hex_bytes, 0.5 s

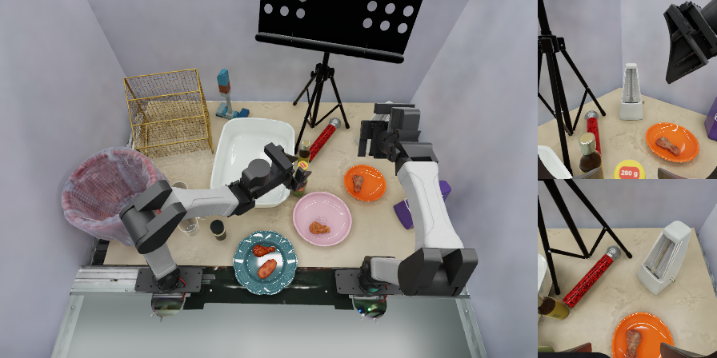R 308 724 507, 0 67 75, 100 1 -1, 74. L 100 780 481, 80 9 60, 60 0 -80, 62. Camera 954, 0 87 49, 100 0 0

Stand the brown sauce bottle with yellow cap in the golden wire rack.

8008008008008008000008017FF7FE8017FA80FFFF
